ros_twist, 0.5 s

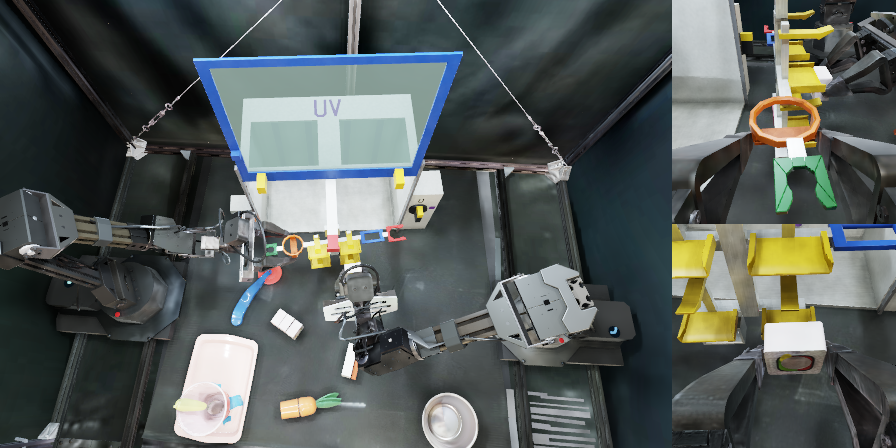R 64 -34 125, 89 16 -43, 19 -98 4, 37. L 105 108 148, 10 -96 -25, -99 -10 0, 46. Camera -192 -4 1000, 39 2 -92, 6 -100 1

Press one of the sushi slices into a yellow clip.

right_twist: {linear: {x: 0.033, y: 0.006, z: 0.000}, angular: {x: -0.01, y: 0.00, z: -0.01}}
right_gripper: {position: 0.000}
left_twist: {linear: {x: -0.004, y: 0.000, z: -0.001}, angular: {x: 0.00, y: 0.00, z: -0.02}}
left_gripper: {position: 0.000}
